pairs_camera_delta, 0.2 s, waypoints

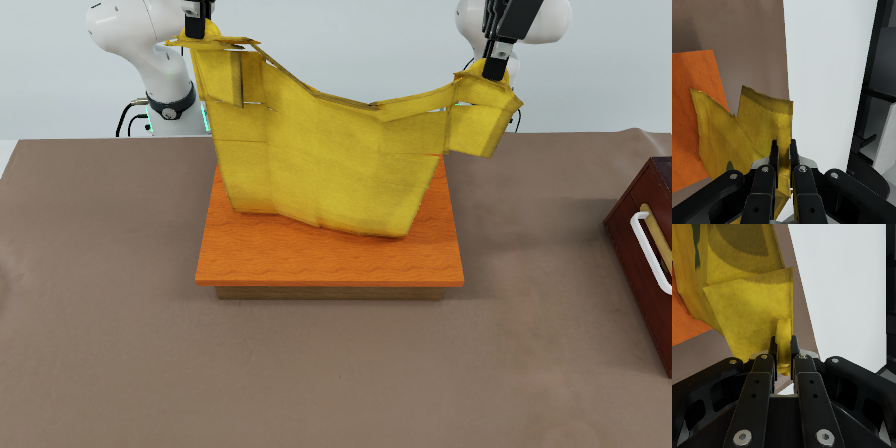R -154 -220 563, -11 91 40, -26 37 -89, 12. L 166 -167 538, -17 90 39, -5 39 -92, 12. Camera 870, 1 -59 -80

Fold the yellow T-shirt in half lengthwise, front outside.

R: position x=-1 y=+19 z=-42 rotation rx=-6.6 ry=-3.6 rz=-3.0 grip=-12 | L: position x=+6 y=+1 z=-23 rotation rx=-5.3 ry=-5.0 rz=-7.1 grip=-12
